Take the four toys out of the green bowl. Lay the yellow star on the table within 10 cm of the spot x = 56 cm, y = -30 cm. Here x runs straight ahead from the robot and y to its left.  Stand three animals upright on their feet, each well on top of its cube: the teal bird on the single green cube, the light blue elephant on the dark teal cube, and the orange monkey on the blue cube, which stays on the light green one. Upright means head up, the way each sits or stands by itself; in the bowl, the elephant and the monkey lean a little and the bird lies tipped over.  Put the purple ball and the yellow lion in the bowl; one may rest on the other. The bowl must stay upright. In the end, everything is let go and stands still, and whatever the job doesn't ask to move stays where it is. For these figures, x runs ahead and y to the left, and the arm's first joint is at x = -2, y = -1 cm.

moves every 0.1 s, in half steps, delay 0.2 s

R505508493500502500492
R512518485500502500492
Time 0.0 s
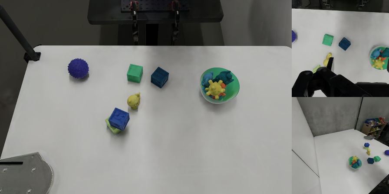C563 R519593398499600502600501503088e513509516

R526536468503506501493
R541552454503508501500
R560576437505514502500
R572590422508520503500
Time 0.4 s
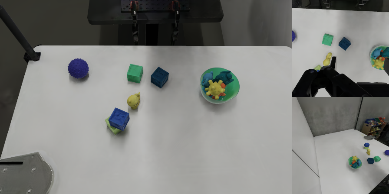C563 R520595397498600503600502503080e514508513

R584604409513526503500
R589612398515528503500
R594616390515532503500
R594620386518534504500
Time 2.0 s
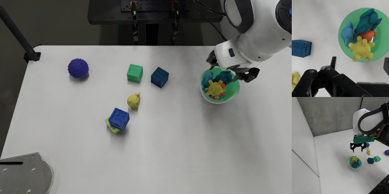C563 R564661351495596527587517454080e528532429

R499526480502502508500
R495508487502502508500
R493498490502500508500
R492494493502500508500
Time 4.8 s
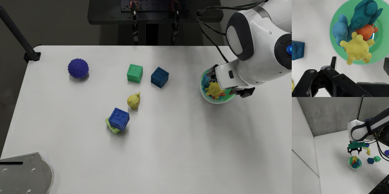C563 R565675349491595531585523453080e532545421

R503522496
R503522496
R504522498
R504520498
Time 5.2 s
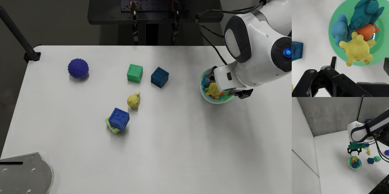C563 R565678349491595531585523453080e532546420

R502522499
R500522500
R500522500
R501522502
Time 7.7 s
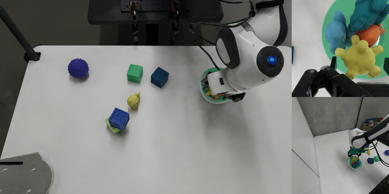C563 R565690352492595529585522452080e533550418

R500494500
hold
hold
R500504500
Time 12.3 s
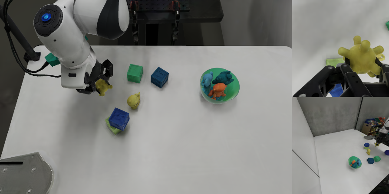C563 R463675348515598508576483563040e479537433

R432614465479462486490
R457608466481470490490
R478584466486482494490
R489562470487488496490
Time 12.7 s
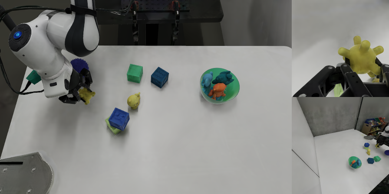C563 R445693348523597503556484581040e465555431

R492532472489492497490
R494510476490494498490
R494496480492496497490
R495490482493496499490
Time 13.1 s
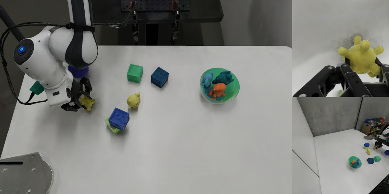C563 R443703346525597502552485584040e462565429

R497492486493496499490
R499494489495496498490
R500496491495496498490
R499498494
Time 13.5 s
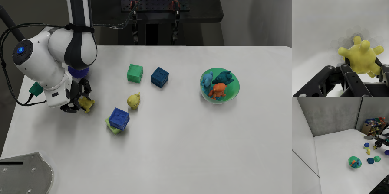C563 R443703344525597501552486584040e462565429

hold
hold
hold
hold
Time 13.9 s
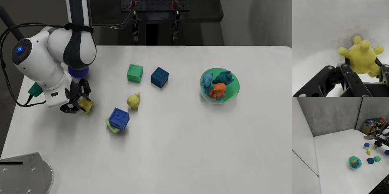C563 R443703343525597499550487585040e461566430

hold
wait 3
R499498503500500500540
R499498503500500500540
R499498503500500500540
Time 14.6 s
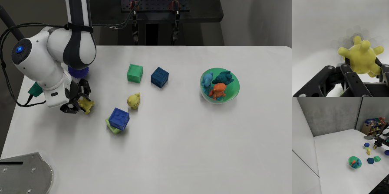C563 R443703343526597499550488586040e461566430

R499498503500500500537
R499498503500500500529
R499498503500500500520
R496486502500500500511
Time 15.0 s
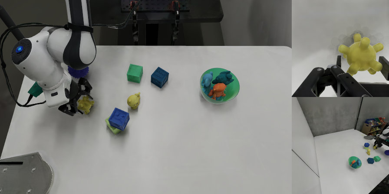C563 R443703343525597499550488586064e461566430

R494472501
R488442502502502499500
R484414504503504501500
R522390509511514499500
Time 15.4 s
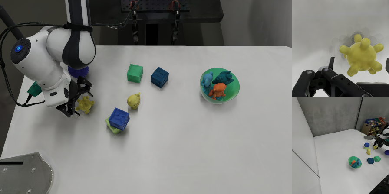C563 R442702343525597498551488585084e461565430

R566376518520526499500
R624386526530542498500
R663400533536554499500
R686420537541564501500
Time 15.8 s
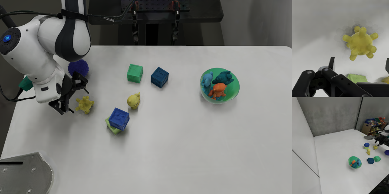C563 R442689341524597499556487582084e464557431

R687436543545570504500
R675448547548576509500
R664454548547578512500
R656458545547578516500
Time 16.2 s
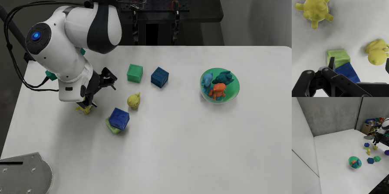C563 R469679341525596509576475559084e475546429

R651462543547580516500
R647466541546580519500
R645468537547578521500
R645472537546578523500
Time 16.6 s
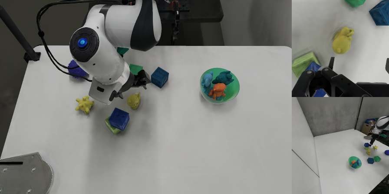C563 R494675344524595520593472522084e488540426

R646474535547578525500
R649478531546578528500
R651480526544576529500
R659486524545574531500
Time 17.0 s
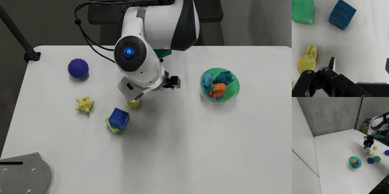C563 R516673348523592532597482482084e500539423

R663492524543574532500
R668504524543570532500
R669514525542566533500
R658522526538558530500
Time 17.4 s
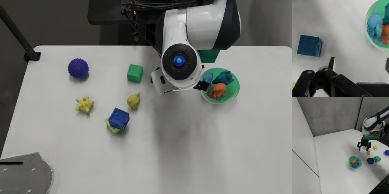C563 R541671352522588541585503448084e512541421

R647528527534550527500
R620534528527538522500
R598536528522530516500
R565534525516522510500
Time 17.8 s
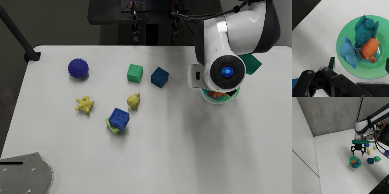C563 R564675357521585549568523430084e522546418

R543530523512516505500
R523518510508512503500
R514508502505510502500
R512500498504510503500
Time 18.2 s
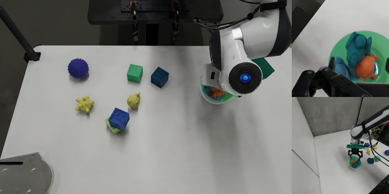C563 R574680361521583552561531427084e528551416

R513498495504510503500
R514498497504508503500
R512498498503508501500
R512498501503506501500
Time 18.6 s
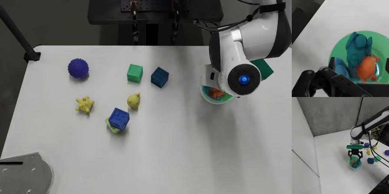C563 R574681361521582553561531427084e528551416

R507500501
hold
hold
hold
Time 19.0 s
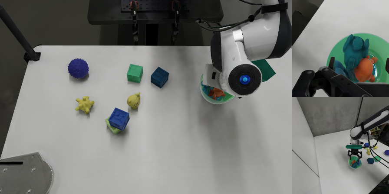C563 R576681361523582552558532425084e529552416

R497498504
R497496504
R499496503
hold
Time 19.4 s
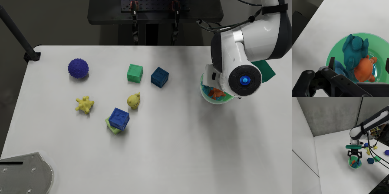C563 R576681361523582553558532425084e529552416

hold
hold
hold
R501504502500498500489
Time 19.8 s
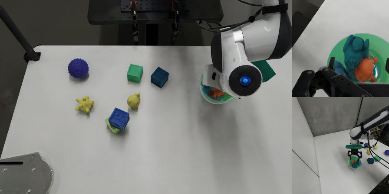C563 R576681361522582553558533425084e529552416

R505510504502496499489
R506512503502496499491
R509518504501494502500
R511520503500494500500
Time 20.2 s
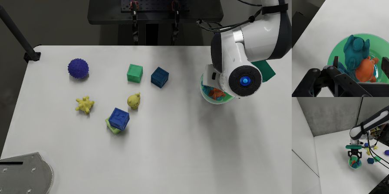C563 R576681361522581554558533425073e529552416

R509520504500494500500
R507520505501492502500
R505520504501492502500
R505520504499492503500
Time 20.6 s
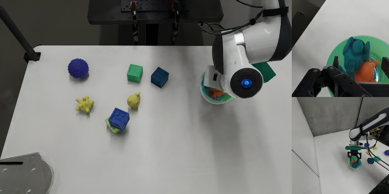C563 R577683362522581555559534426073e530554415

R503522505498492501500
R501522506498492501500
R498520505496494502500
R498522505496494502500
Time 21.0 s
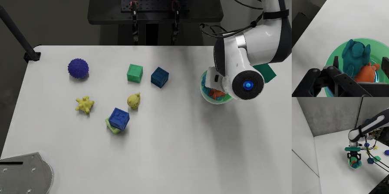C563 R578685364521580556559535427073e531556415

R498524505496494502500
R500524504494494501500
R500526504494494501500
R500526504494494501500
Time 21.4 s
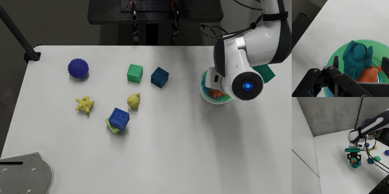C563 R579687365521580557560536428073e531557415

R500526504494494501500
R498526505494496501500
R499528507493496499500
R499526507493496499500
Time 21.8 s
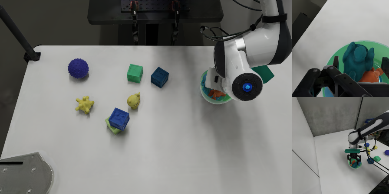C563 R579689367520579558560537429073e532558414

R499524512493496499500
R497520515493494499500
R497516515493494499500
R497512511493494499500
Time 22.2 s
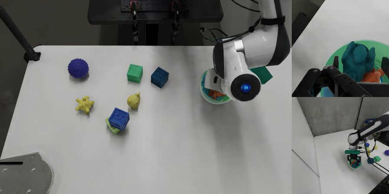C563 R579691367520579557559537428073e532559414

R497510508493496499500
R497508506493496499500
R498506505493496499500
R498506505493496499500
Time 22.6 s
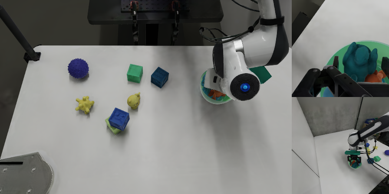C563 R579692368520579557560537429073e532559414

R498502505495496498500
R497498506
R496494505
R496494502
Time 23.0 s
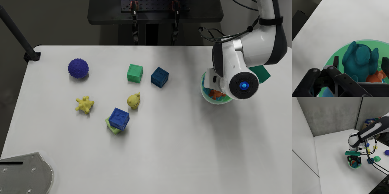C563 R579694369520580556560535428073e532558414

R496496500
R497498499
hold
hold
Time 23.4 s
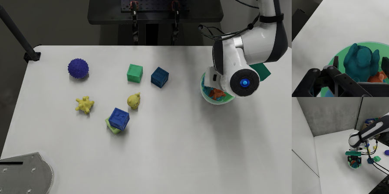C563 R579693369520581555561534428073e532557415

hold
R499502498500500500460
R499500498500500500460
R499500498500500500460
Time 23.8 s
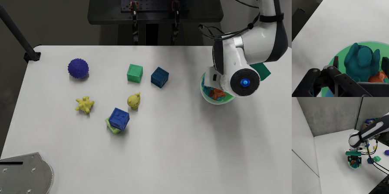C563 R579693369519581555561534429072e532557415

R501500497500500500460
R502502499500500500460
R502502499501500502460
R502492499501500502460
